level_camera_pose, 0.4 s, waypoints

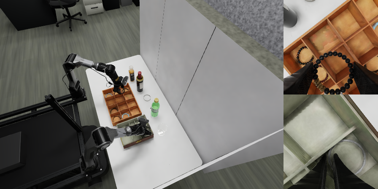R 5 1101 401, 10 94 32, 95 0 -31, 9. L -164 978 698, 21 98 -5, -26 0 -97, 62. Camera 1133, 0 83 55, 100 0 0
R501775350510594532595500469009 L459745425521598495474500403062

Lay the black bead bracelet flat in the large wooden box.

R501776350508595531595502470020 L454758420513599495472499404057
